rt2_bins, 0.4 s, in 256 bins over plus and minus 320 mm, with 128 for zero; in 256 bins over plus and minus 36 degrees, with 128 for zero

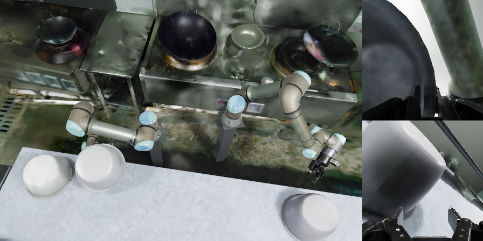R -572 -617 149, -59 73 -35, 37 63 68, 71. L -107 660 173, -32 -7 95, 95 4 32, 21. Camera -896 258 1676, 50 -10 -86, -19 -98 0

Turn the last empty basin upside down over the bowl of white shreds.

0 128 128 128 128 128 128 50 136 126 117 119 141 102 255
